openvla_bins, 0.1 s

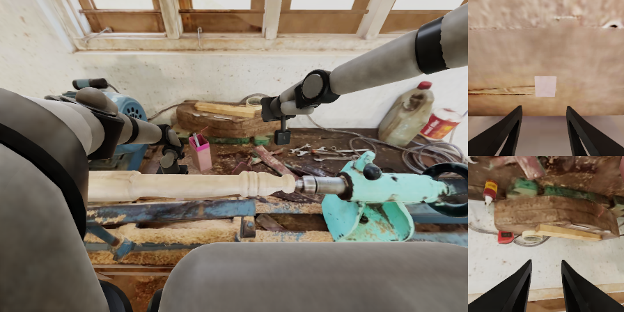R 116 -143 609, -18 -1 98, -98 12 -18, 34. L -220 123 684, 1 78 63, 100 1 -2, 50. Base. Camera 637, 0 -70 -72

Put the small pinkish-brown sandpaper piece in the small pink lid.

148 123 125 124 136 131 101 128 129 128 128 128 128 142 128 128 128
